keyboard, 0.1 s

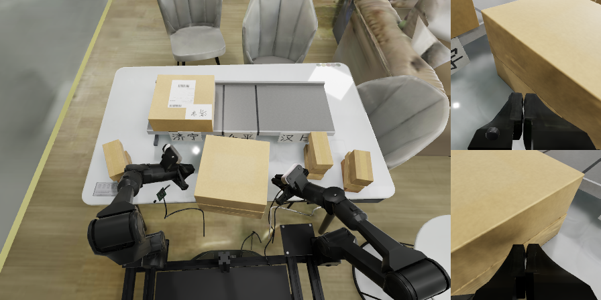R 176 813 346, -60 59 54, 68 2 73, 0. L -134 820 393, 69 59 41, 56 -9 -82, 0. Camera 954, -1 87 50, 100 1 0

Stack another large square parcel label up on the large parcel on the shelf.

R> a1 s1 L> d1 s1
